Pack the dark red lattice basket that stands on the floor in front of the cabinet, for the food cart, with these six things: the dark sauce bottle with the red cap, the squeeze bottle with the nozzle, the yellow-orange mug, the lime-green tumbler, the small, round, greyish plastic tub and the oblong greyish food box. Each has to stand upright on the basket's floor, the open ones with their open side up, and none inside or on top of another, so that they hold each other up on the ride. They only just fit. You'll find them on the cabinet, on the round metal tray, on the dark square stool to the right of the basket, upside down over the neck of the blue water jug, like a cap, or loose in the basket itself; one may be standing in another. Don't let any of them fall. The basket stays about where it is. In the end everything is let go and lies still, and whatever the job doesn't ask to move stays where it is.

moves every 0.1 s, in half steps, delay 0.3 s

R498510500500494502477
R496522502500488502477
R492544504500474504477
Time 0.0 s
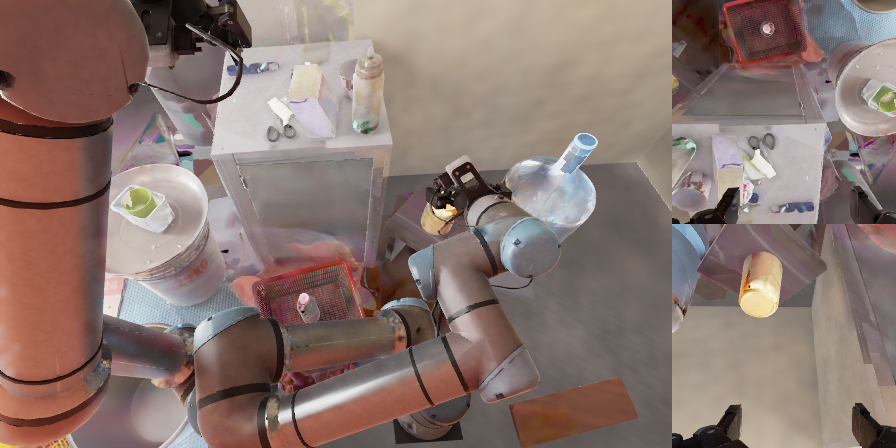C556 R561647374497555584400502495088 L453573370496588548400498495088

R490564503498464506490
R486584501497452510492
R484596499499446512500
R478608497501438512500
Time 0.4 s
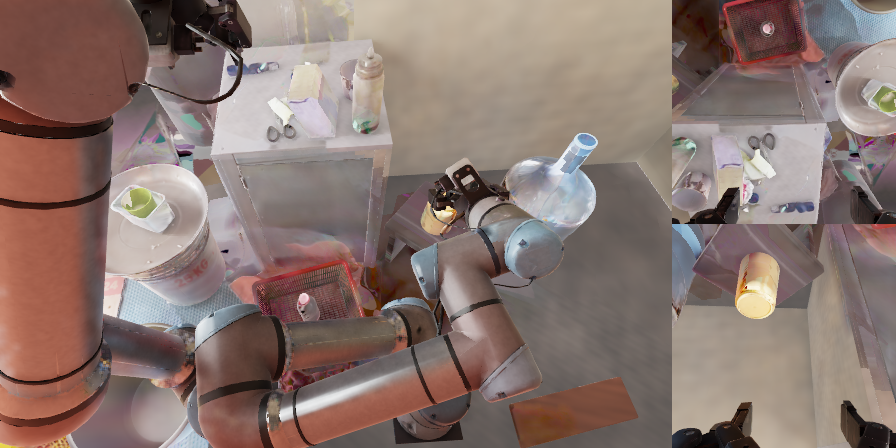C556 R560652374489555583401501486065 L453573370496588548400498495088

R474616492501432514500
R467626488503424514500
R461634484503418516500
R449640481503412514500
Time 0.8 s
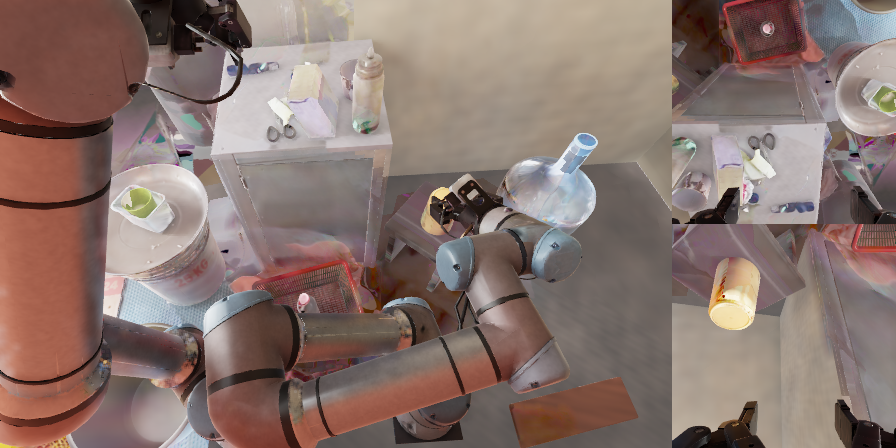C556 R558664374466555577407496462065 L453573370496588548400498495088

R439642478503410514500
R419642477502408508500
R403642478502406504500
R381642479500408494500
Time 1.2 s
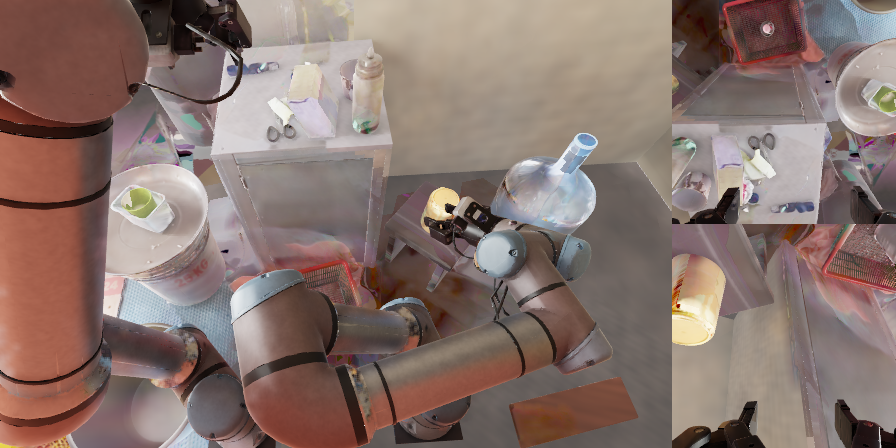C556 R554678372442552563423492436065 L453573370496588548400498495088

R365640480499408488500
R347634477499410478500
R333630474500412472500
R324622467500416466500
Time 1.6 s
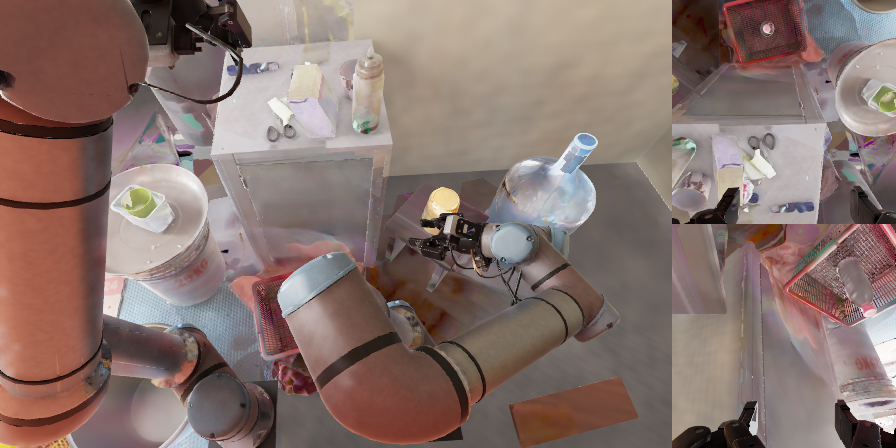C556 R539697370421552533457492410065 L453573370496588548400498495088

R318616461502420462500
R315608453507424458500
R313600447509428454500
R315592443513434455500
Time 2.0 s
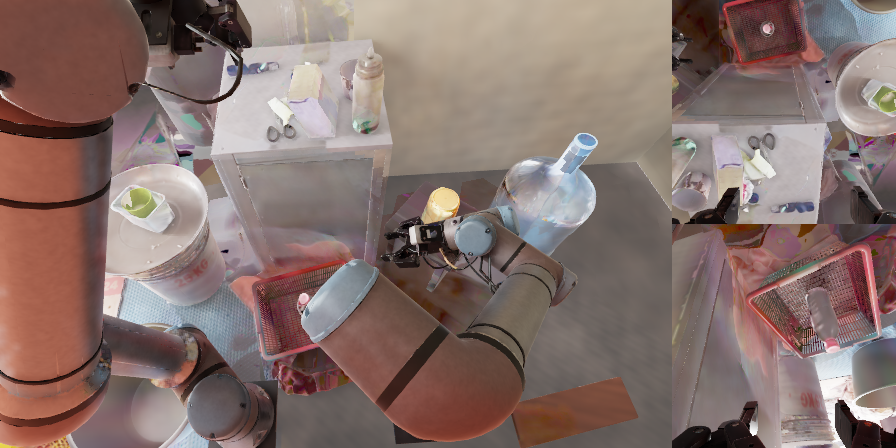C556 R519712366422563504491495401065 L453573370496588548400498495088

R319586439515436455500
R337574444515446459500
R355564447514452463500
R386550457512462471500
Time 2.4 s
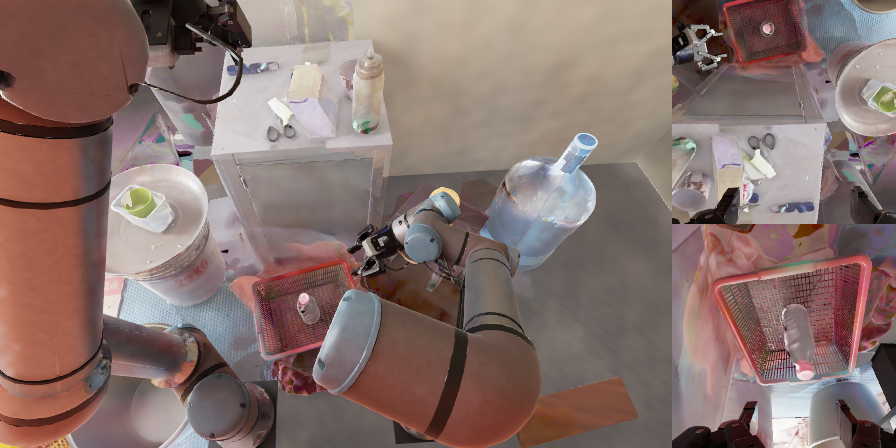C556 R500723361435575488516498401065 L453573370496588548400498495088

R412538465509472477500
R441524478507482484500
R465514488505488490500
R480508495502494496500
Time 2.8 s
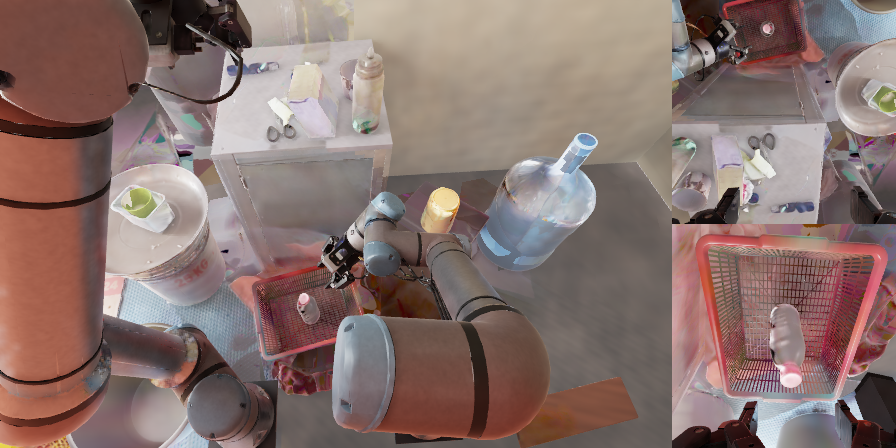C556 R482730354451585481536500407065 L453573370496588548400498495088

R490504499
R496502500
hold
hold
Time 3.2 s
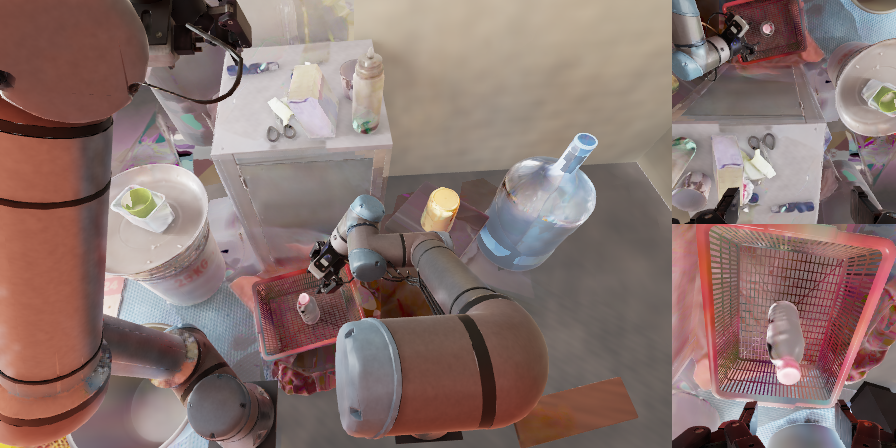C556 R479732353454586480539500408065 L453573370496588548400498495088

hold
R507510508
R517522515
R509546513
R502570508
R478598495
R459618483
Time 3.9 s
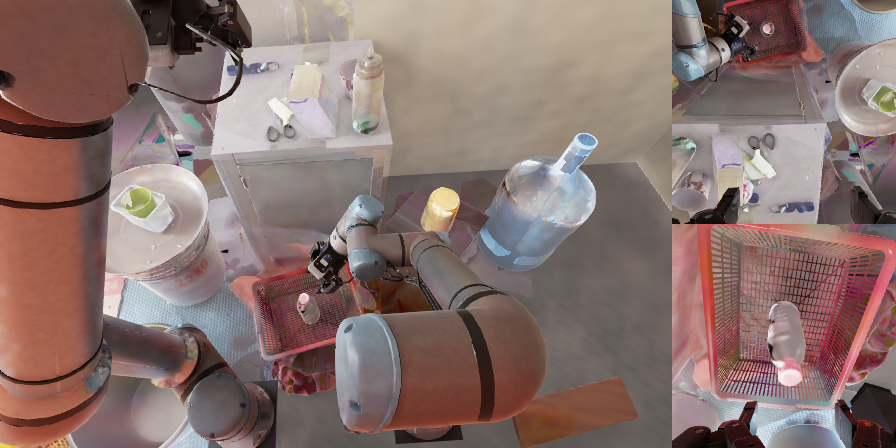C556 R480734355454586480539500408065 L453573370496588548400498495088

R449614477
R449606475
R455588475
R463574480
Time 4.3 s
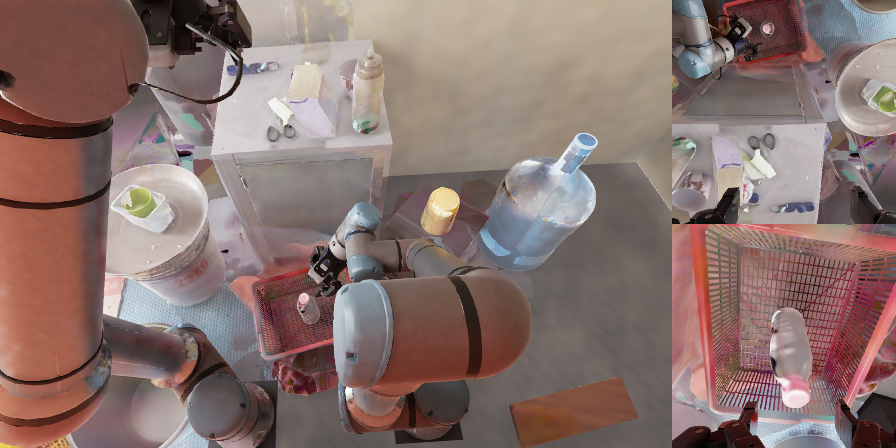C556 R476747354454586481539500408065 L453573370496588548400498495088

R475552484500500500460
R485534489500500500460
R493518492500500500460
R496510494
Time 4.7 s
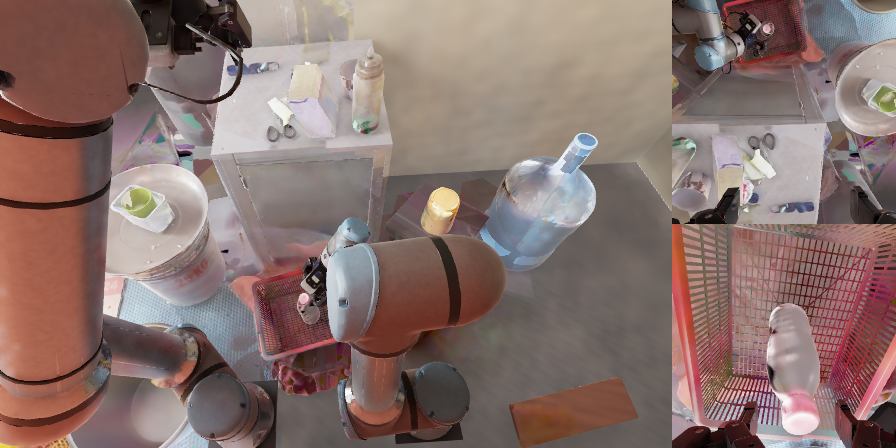C556 R471756352454586481539500408065 L453573370496588548400498495088

R498504496500500500460
R500502496500500500466
R502502496500500498469
R502502496498500498469
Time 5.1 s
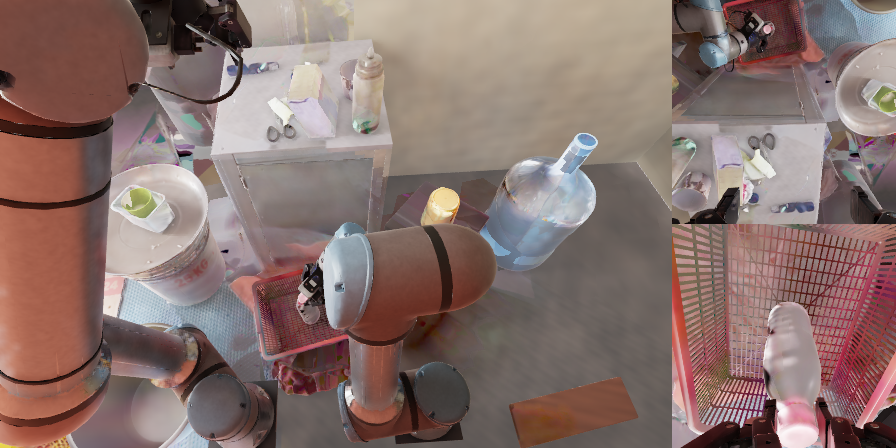C556 R470757352453586481539501408031 L453573370496588548400498495088

R502502496498500498469
R504502496
R504502496
R504502496
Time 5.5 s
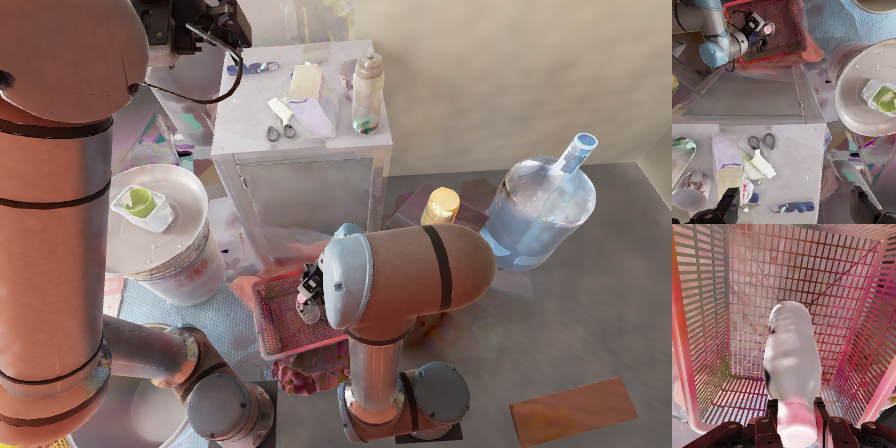C556 R470757351453587481539501408031 L453573370496588548400498495088

R504502496
R504502498
R504502498
R504502498
R504502498
R504502496
R504502496
R504502496
R504502496
R504486496 L492510504498496500460
R504472498 L483520509496494500460
R504436498 L463544518492486500460
R502400502 L444564527488478499490
R500372504 L420594537484470497463
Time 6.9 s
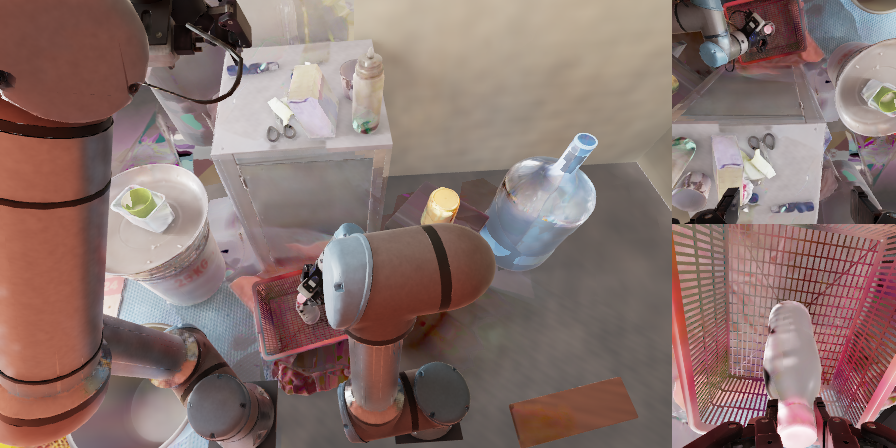C556 R470757351454587480539500408031 L452574371495588547400498493080

R500356504 L399618546480462497479
R506368500502496500490 L383638551478456495489
R512384497502490500490 L372650554476454495489
R535414486502478502490 L366658556476452495500
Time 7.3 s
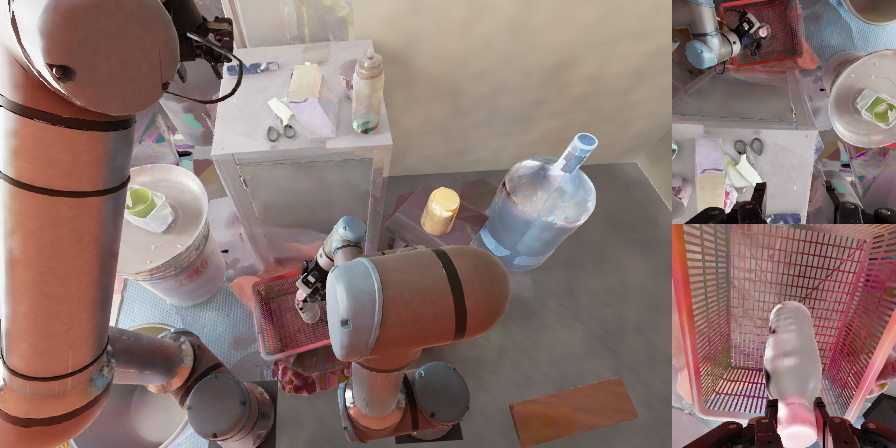C556 R470746351454587480539500408031 L445582374492590542401498484048

R557440479502468502490 L364662556478452495500
R592460466500456502490 L364666556478452493500
R619474455500448502490 L362668554480452493500
R629482452500444502490 L362668554480452493500
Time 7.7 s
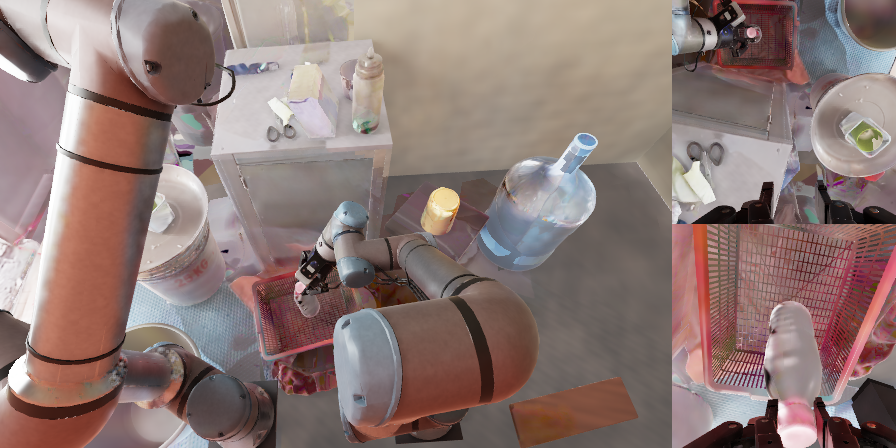C556 R474733349456587477546500411031 L428602382486595529407498463036

R631484450500444502490 L363668552480452493500
R611488457500452502490 L363670552480452493500
R592488466500462502490 L363670552482452493500
R562490476500474502490 L363670550482454493500
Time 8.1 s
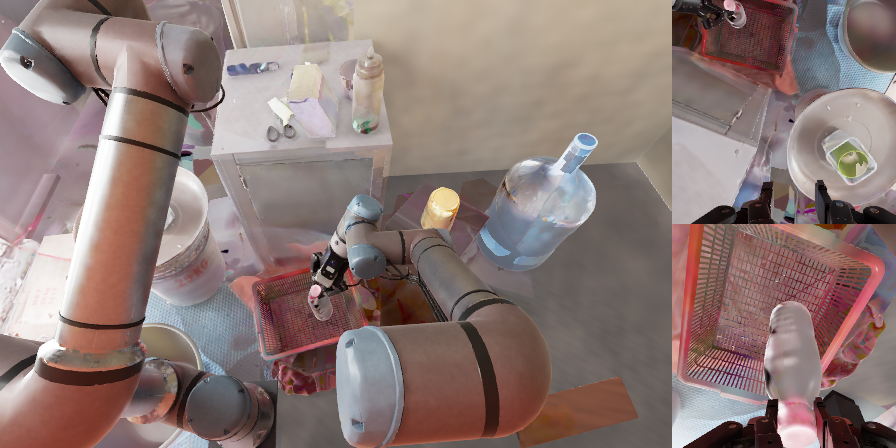C556 R486731345461586469562500422031 L414620388484597520415497448036

R539492486500484502490 L365670550482454493500
R520494493500492500490 L365670548482454493500
R512494497 L365670548484454493500
R506494498 L365670548484454493500
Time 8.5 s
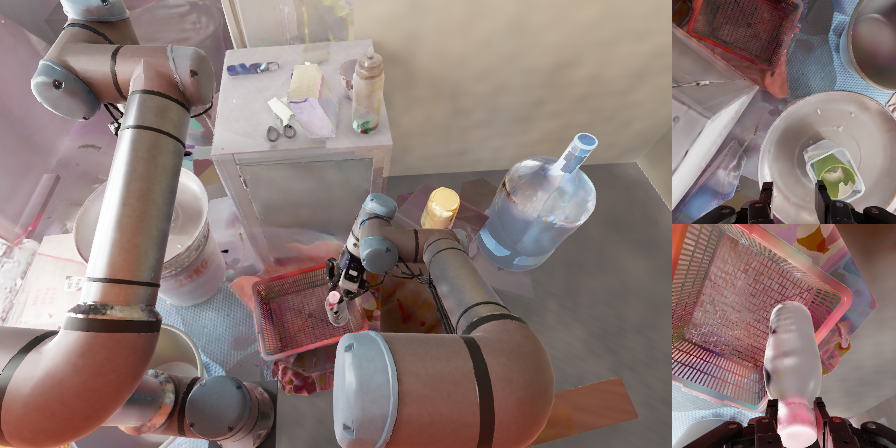C556 R497730341465586462574501433031 L396642395484598508428494431036

R504494500 L367668546484454493500
R502496502 L379654543486458493500
R502496502 L390642537488462493500
L412614531490470495500
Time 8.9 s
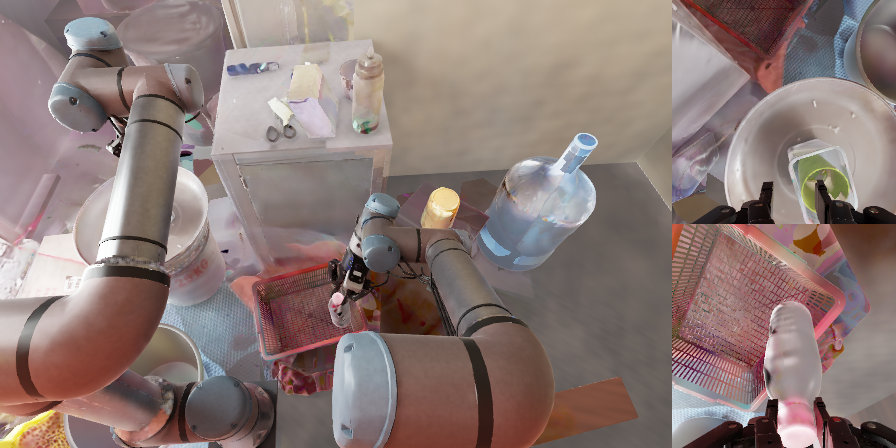C556 R498730340466586462575500433031 L382660400486599500440491420036

L430588524492476496500
L453558517496484498500
L471536510498490498500
L486520505
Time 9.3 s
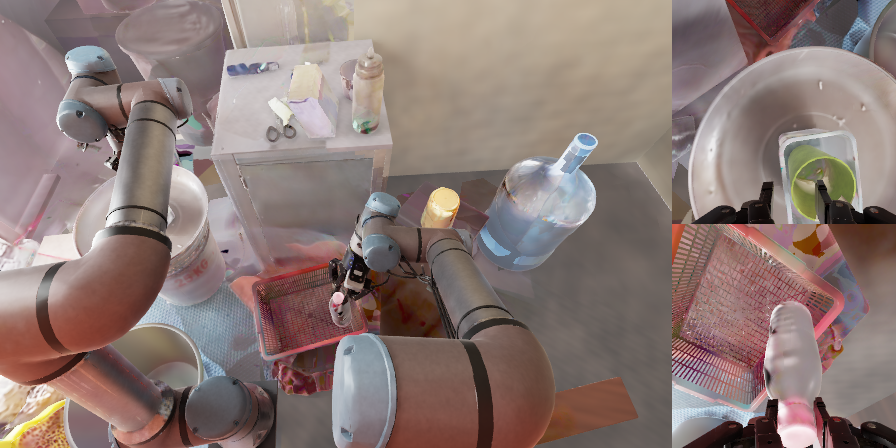C556 R498730340466586462575500433031 L369676404489599493452488413036

L492510504
L496504502
hold
hold
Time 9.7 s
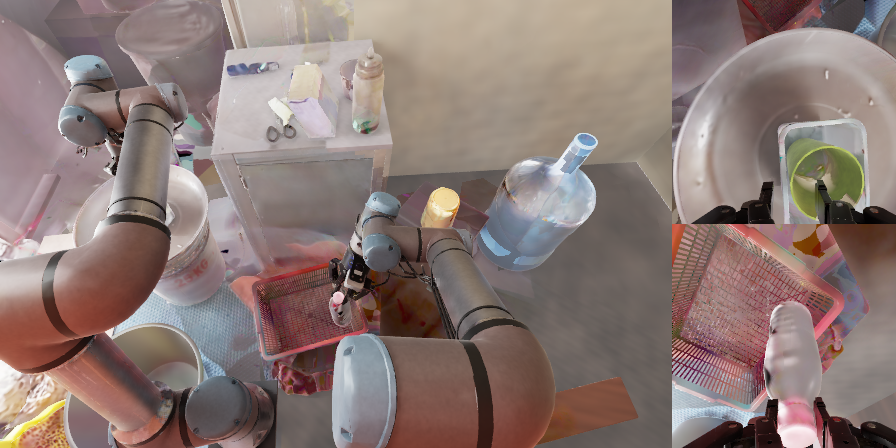C556 R498730340466586462575500433031 L366680405490599492456488411036

hold
hold
hold
R498514498 L498498498500510498482
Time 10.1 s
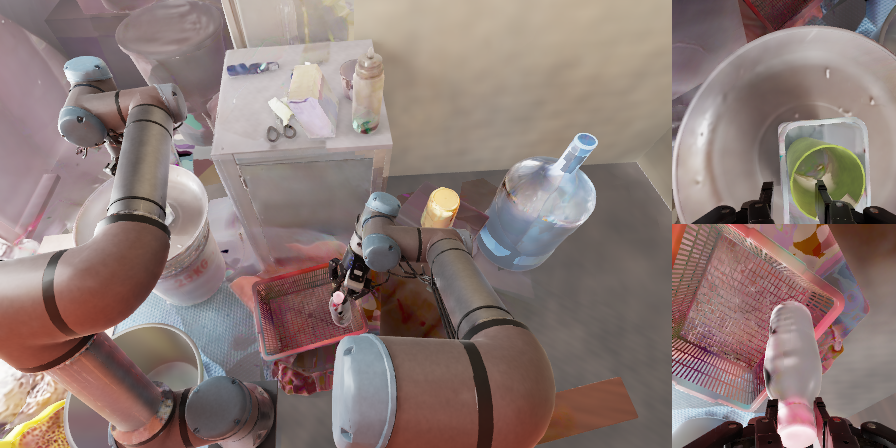C556 R498730341466586462575501433031 L366681405490599492456488411036

R496526500 L492500496500518496482
R494556500502498500490 L485500491500536492482
R492582500 L477500485503552490490
R494594500 L469500480503566486500
R496600498 L463498476505578484500
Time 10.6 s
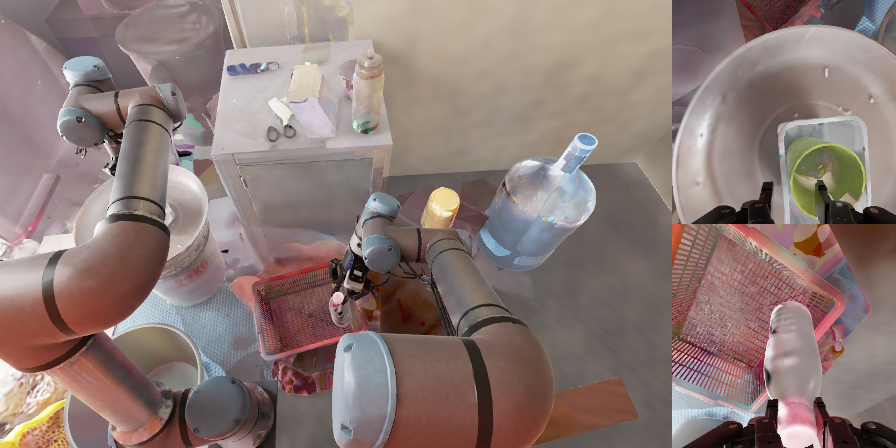C556 R497732341466586462575501433031 L365680405491599492452489413023

R498590498 L460498473505584482500
R498578498 L458498471507588482500
R500556498 L458498469507590482500
R500536498 L458498469507592482500
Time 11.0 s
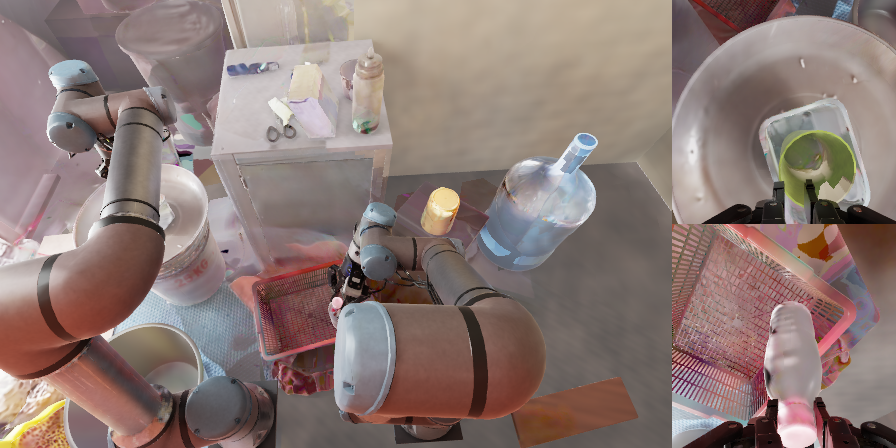C556 R497743341466586463575501434031 L361681403495600495429493430018

R500520498 L460498470507590482500
R500510498 L462498470507586482500
R500504498 L467500476507572484500
L473502480505560488500
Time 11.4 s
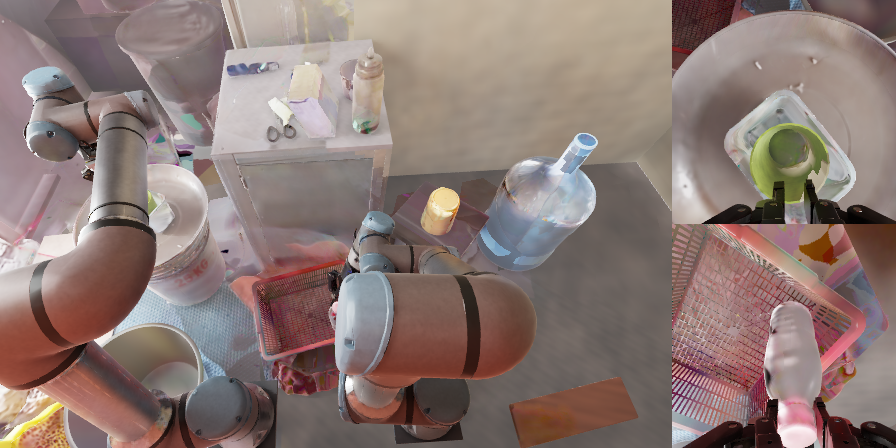C556 R497749341466586463575501434031 L356681400502600499408501461018

L483500487504540492500
L489500491502524494500
L494500494502514498500
L498500496500506498500
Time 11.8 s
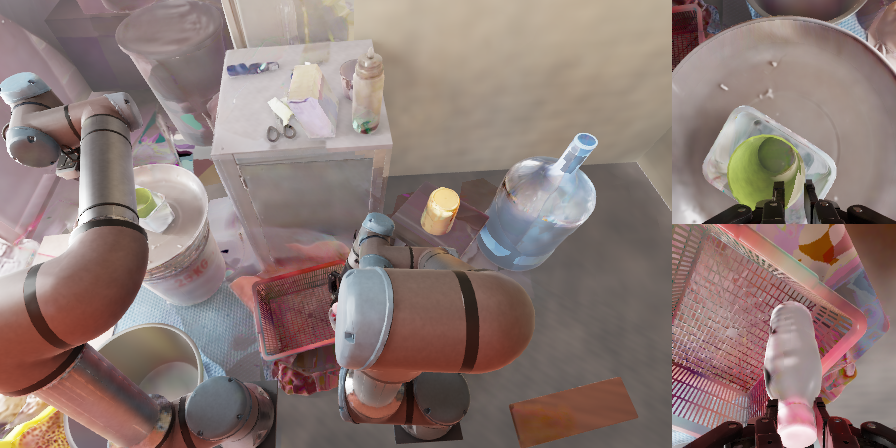C556 R497750340466586463575501434031 L352681397508600500401508490018

hold
hold
hold
hold
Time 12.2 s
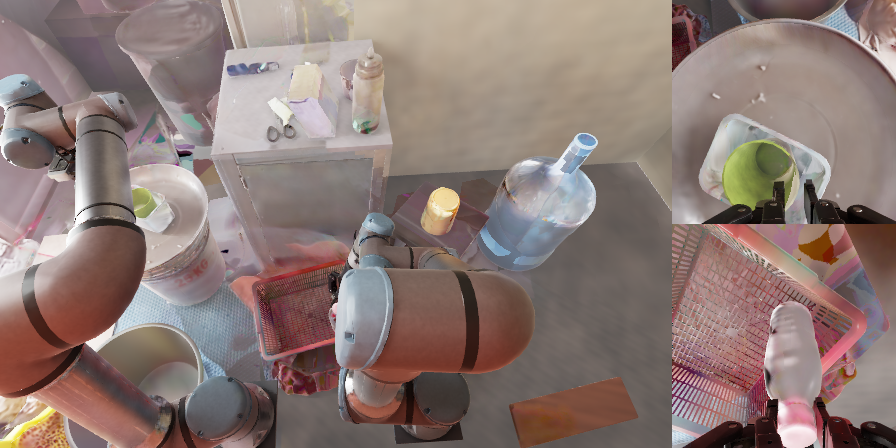C556 R497750340466586463575501434031 L352680397509600500401509494018

hold
R502510504 L498512500
R502520506 L498522500498500500500
R502530506 L498544498
R502536504500500502490 L500562498
R502540500 L502568498
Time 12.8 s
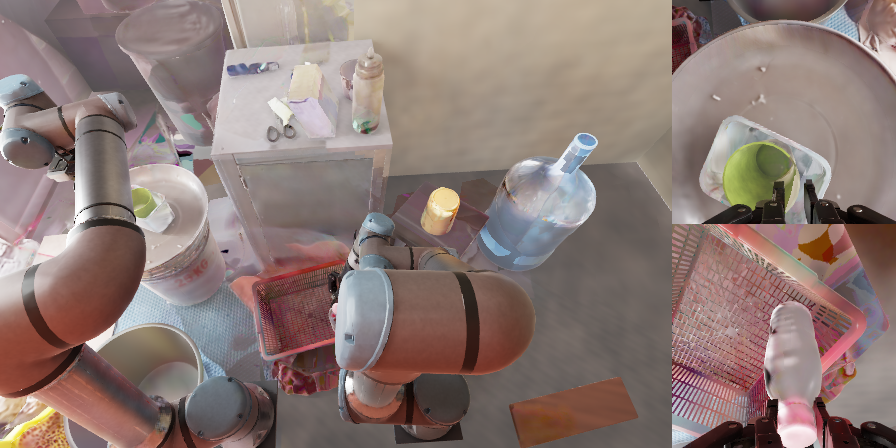C556 R497750341466586463575501434031 L352681396509600500401509495018

R500542500 L502568498
R500532498 L504562498
R500522498 L504556498
R500514498500502500515 L504542498498500500482
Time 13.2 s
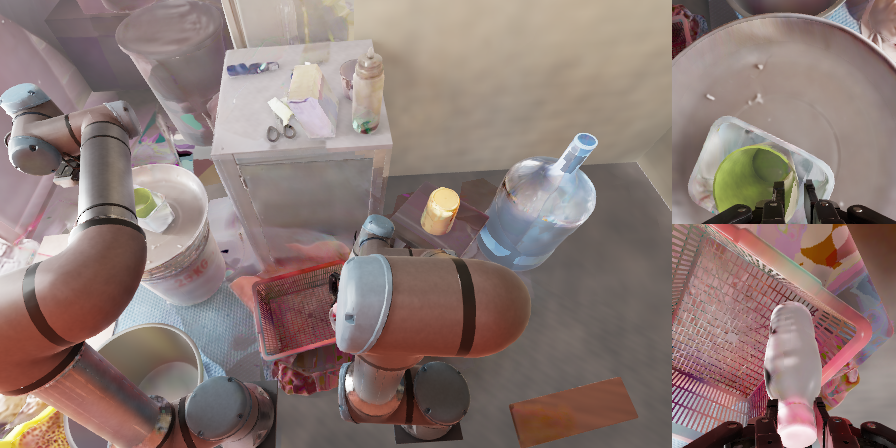C556 R497754341466586463575502434031 L352688396509600499401509495018

R500508498500502500515 L504528500498500500482
R500506498500502500515 L502516500498500500482
R500504498500500500515 L502508500
R500502498498500500510 L502506500500500500495
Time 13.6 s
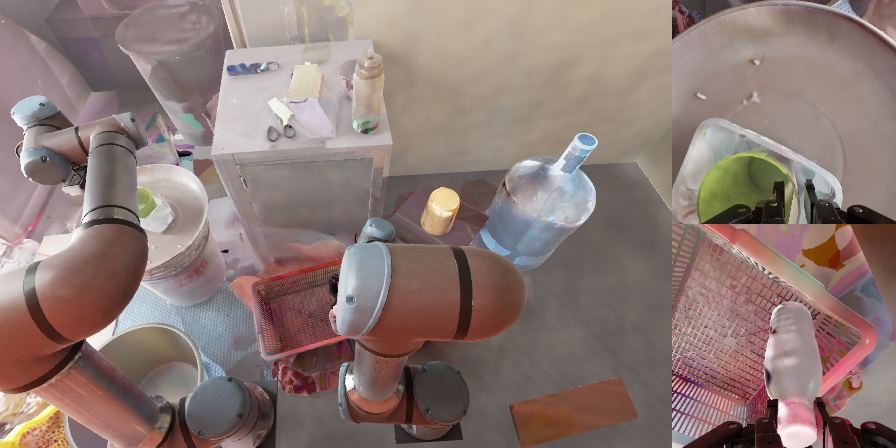C556 R497756341465586463575502434031 L352694396509600499401509494018

R500502498 L502504500500500500495
L502504500500500500495
L502504500
L502504500
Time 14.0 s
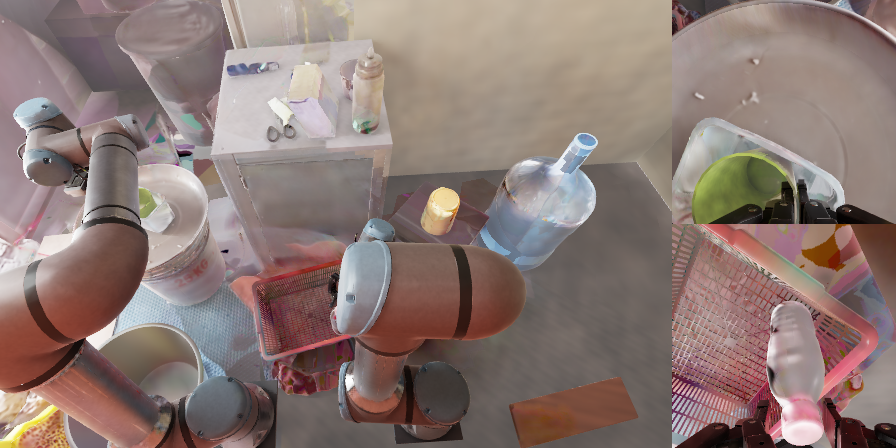C556 R497757341465586463575502434046 L352694396509600499401509494006

L502504500
L502504500
L502504500
L502504500
